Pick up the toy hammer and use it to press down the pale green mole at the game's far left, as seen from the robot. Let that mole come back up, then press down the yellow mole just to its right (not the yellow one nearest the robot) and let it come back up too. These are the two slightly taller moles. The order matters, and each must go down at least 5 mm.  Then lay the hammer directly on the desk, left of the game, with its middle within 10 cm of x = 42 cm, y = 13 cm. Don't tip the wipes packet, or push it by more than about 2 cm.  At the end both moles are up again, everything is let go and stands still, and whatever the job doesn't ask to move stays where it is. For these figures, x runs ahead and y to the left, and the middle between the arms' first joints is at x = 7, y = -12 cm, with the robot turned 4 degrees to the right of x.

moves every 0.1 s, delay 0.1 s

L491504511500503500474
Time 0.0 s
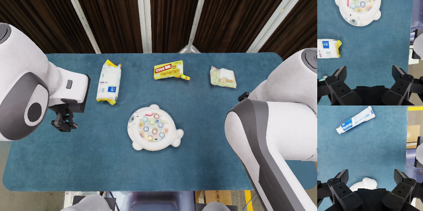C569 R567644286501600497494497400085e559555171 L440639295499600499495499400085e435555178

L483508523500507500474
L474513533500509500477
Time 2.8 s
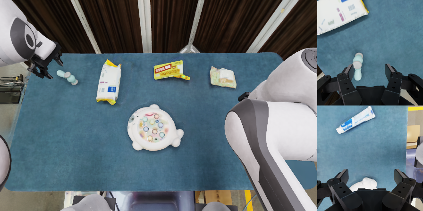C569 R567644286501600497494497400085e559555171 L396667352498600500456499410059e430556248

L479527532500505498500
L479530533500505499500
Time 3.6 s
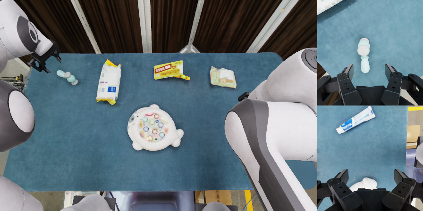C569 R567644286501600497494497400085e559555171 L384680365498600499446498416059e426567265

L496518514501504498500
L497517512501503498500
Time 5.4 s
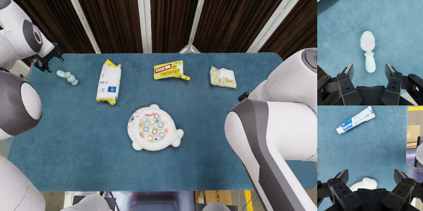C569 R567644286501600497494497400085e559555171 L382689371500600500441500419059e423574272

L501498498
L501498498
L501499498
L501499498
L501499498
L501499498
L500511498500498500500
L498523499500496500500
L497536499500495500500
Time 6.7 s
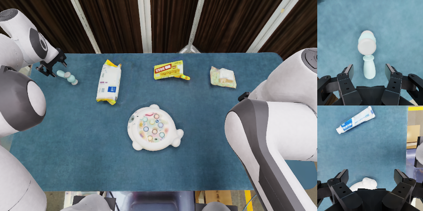C569 R567644286501600497494497400085e559555171 L381699370500600500444500417059e422578275

L499523503500494500500
L498515504500495500500
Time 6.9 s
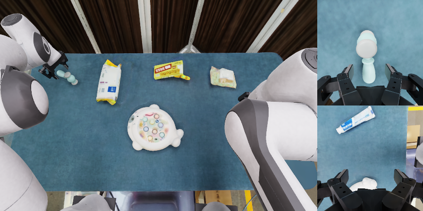C569 R567644286501600497494497400085e559555171 L381703370500600500446500416059e422580277

L498513504500496501500
L498512505501497501500
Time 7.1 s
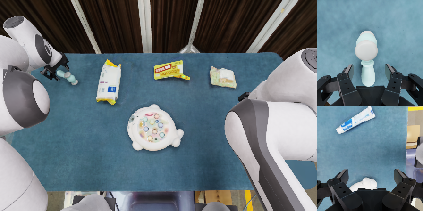C569 R567644286501600497494497400085e559555171 L381706369501600499447500415059e422581277

L498514505
L498515505
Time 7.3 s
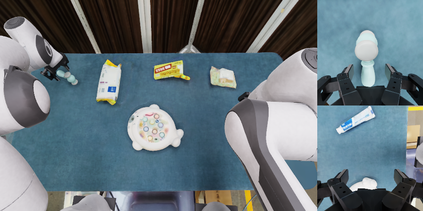C569 R567644286501600497494497400085e559555171 L381706370500600500447500415059e422581278

L498515504
L498514504
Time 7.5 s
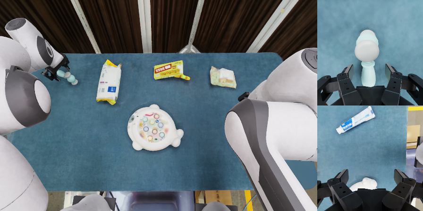C569 R567644286501600497494497400085e559555171 L381708370500600500447500415059e422582278

L498513504
L498511505
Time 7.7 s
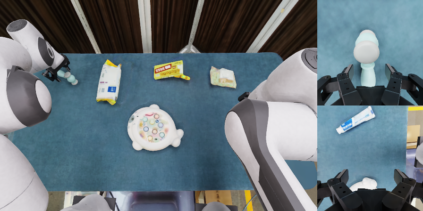C569 R567644286501600497494497400085e559555171 L381709370500600500447500415059e422583278

L498508505
L498507505
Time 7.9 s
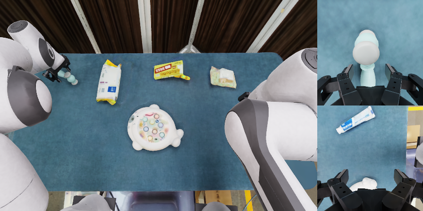C569 R567644286501600497494497400085e559555171 L381710369500600500447500415059e422583279

L498505505
L498505505
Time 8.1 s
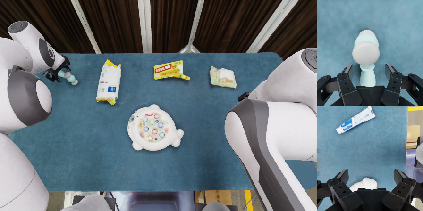C569 R567644286501600497494497400085e559555171 L381710369500600500448500415059e422583279

L498505505
L498505505
L499505504
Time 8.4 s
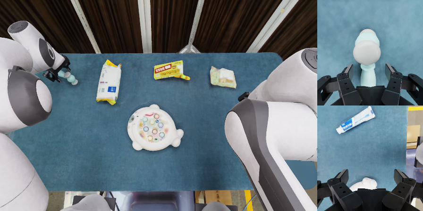C569 R567644286501600497494497400085e559555171 L381710370500600500448500414059e421584279

L499503503
hold
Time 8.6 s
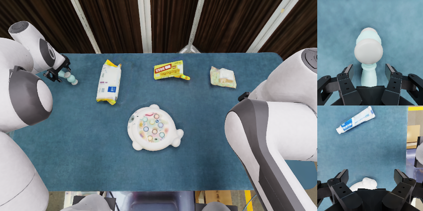C569 R567644286501600497494497400085e559555171 L381711371500600500449500414059e421585280

hold
L500498499
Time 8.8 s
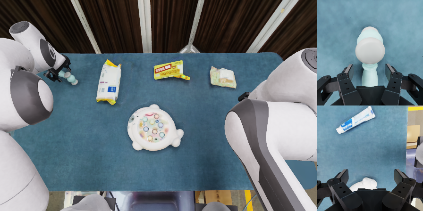C569 R567644286501600497494497400085e559555171 L381712371500600500449500414059e421585280

L500498498
L500498498
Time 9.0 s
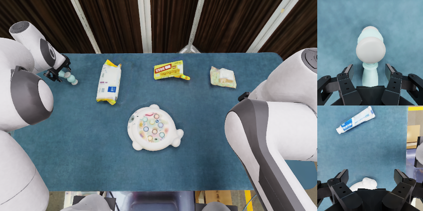C569 R567644286501600497494497400085e559555171 L381712371500600501449500414059e421585280

L500498498
L501498498
L501498498
L501498498
L501498498
L501498498499500500460
L501498498499500500460
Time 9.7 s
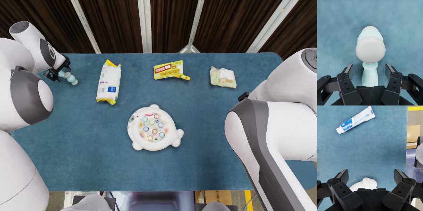C569 R567644286501600497494497400085e559555171 L381712371500600501449500414058e421585280

L501498498499500500460
L501498498499500500460
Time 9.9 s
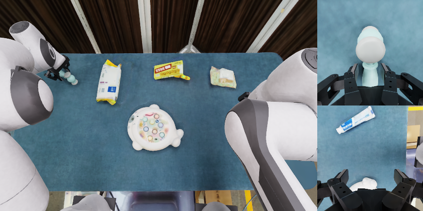C569 R567644286501600497494497400085e559555171 L381712371500600501449500414027e421585280

L501498498499500500472
L501499498499500500474
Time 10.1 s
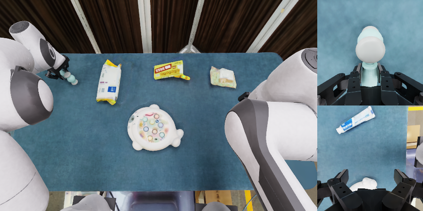C569 R567644286501600497494497400085e559555171 L381712371500600500449500414026e421585280

L500499498500500500474
L500499499500500500474
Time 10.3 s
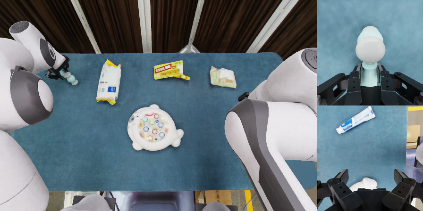C569 R567644286501600497494497400085e559555171 L381712371500600500449500414026e421585280

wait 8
L501488498
L502476498
L510458494
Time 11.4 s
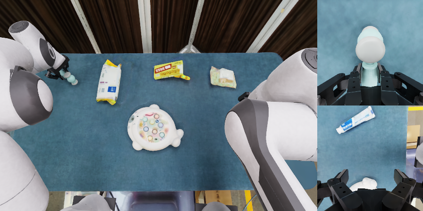C569 R567644286501600497494497400085e559555171 L381710371500600500449500414026e421584279

L517444489500500501490
L532443479501501503490
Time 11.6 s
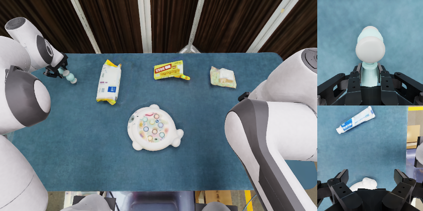C569 R567644286501600497494497400085e559555171 L382705371501600501450501414026e422581277

L543447471501501504490
L548462466501501504490
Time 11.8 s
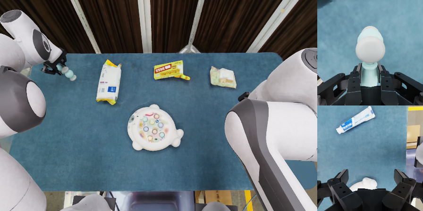C569 R567644286501600497494497400085e559555171 L386696370500600501450501414026e424575273

L546474465501501504490
L539484468502500505490
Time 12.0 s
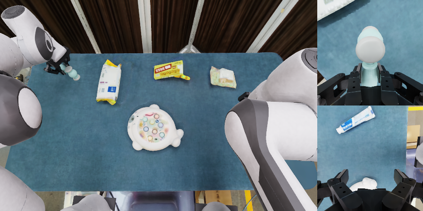C569 R567644286501600497494497400085e559555171 L395690365500600501449501414026e428568267

L535490471502500505490
L534493473503500505490
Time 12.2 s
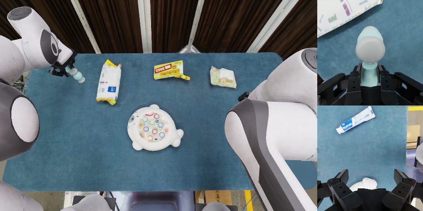C569 R567644286501600497494497400085e559555171 L402687360499600501449500414026e431564262

L534494475503501505490
L535494475503501505490
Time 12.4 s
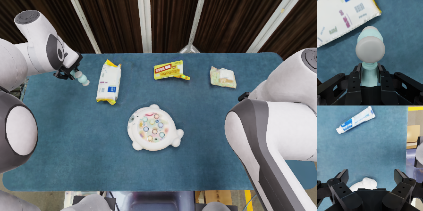C569 R567644286501600497494497400085e559555171 L408686356497600502449500414026e433561258

L536494475503500504490
L535494476504500504490
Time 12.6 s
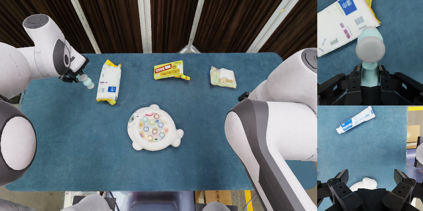C569 R567644286501600497494497400085e559555171 L414686353495600502449499414026e434559254

L535494477504500504490
L536495477504501504490
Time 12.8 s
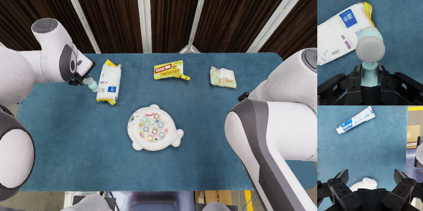C569 R567644286501600497494497400085e559555171 L420686349494600503449499414026e436557251

L536496477504501503490
L537496478504501503490
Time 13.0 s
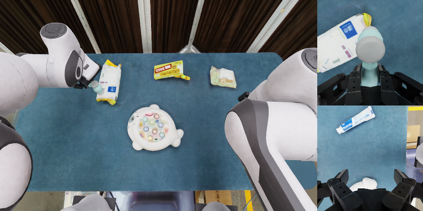C569 R567644286501600497494497400085e559555171 L426685345492600503449499414026e437555247

L538497478504500503490
L539497479504500503490
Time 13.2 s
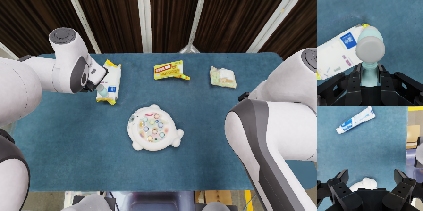C569 R567644286501600497494497400085e559555171 L432685341491600504449499414026e438554244

L540498479504500503490
L541498480504501502490
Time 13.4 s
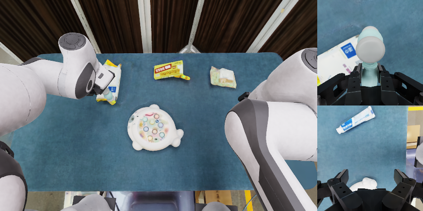C569 R567644286501600497494497400085e559555171 L438685337490599505450499414026e439552241

L540499480504501502490
L540499481504501502490
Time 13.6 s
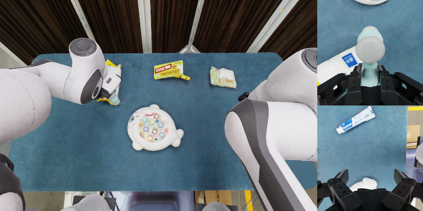C569 R567644286501600497494497400085e559555171 L444686333488599505449499414026e440552239

L540499481504501502490
L540499482504501502490
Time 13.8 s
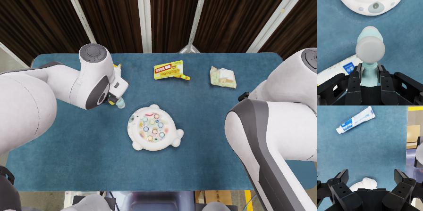C569 R567644286501600497494497400085e559555171 L451686329487599506449499414026e441551237

L540500482504501502490
L537500484504500502490
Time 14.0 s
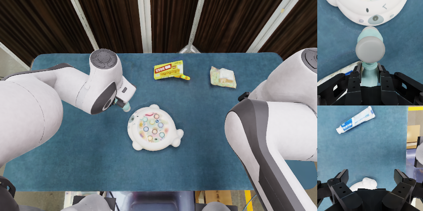C569 R567644286501600497494497400085e559555171 L457687326486599507449499414026e442551235

L533501486504500501490
L528500490504501501490
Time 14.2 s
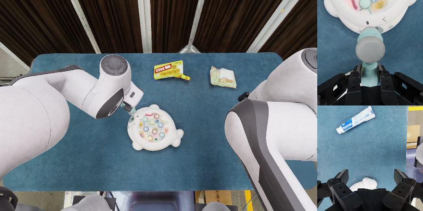C569 R567644286501600497494497400085e559555171 L463687322485598508449499414026e443550234

L519499495503501501490
L515498498503501500490
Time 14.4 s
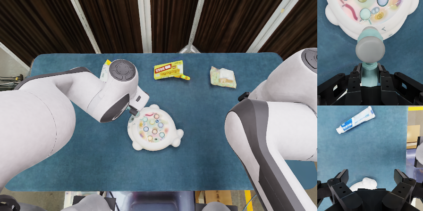C569 R567644286501600497494497400085e559555171 L467688320484598508449499414026e443550233

L513498499503500500490
L512498499
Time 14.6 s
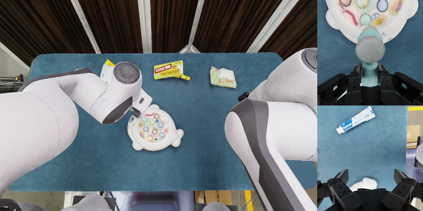C569 R567644286501600497494497400085e559555171 L469688319483598509449499414026e444550233

L513498499
L513498500
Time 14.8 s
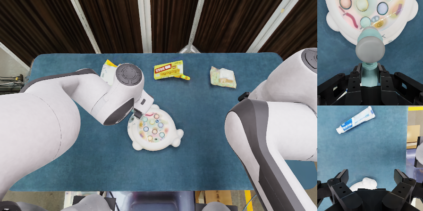C569 R567644286501600497494497400085e559555171 L470688318483598509450499414026e444550233

L512498500
L511498501
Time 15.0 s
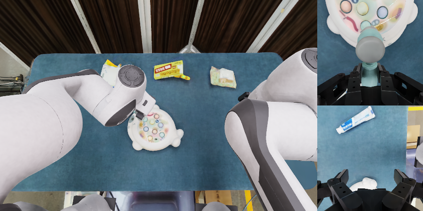C569 R567644286501600497494497400085e559555171 L472688317483598509450499414026e444550232

L510498501
L508498502
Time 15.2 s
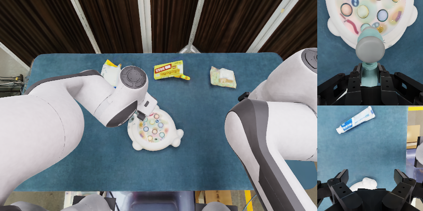C569 R567644286501600497494497400085e559555171 L473688316483598509450499414026e445550232

L506498503
L504497504
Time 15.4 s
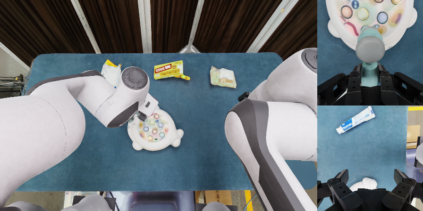C569 R567644286501600497494497400085e559555171 L474689316483598509450499414026e445550232

L503497505
L503497505
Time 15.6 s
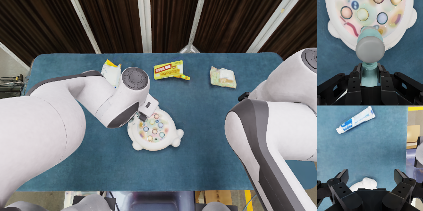C569 R567644286501600497494497400085e559555171 L474689316483598509450499414026e445550232

L503497505
L503498504
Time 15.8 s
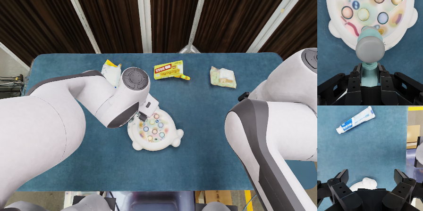C569 R567644286501600497494497400085e559555171 L474688316483598510449500414026e445550232

L501499503
L500500503
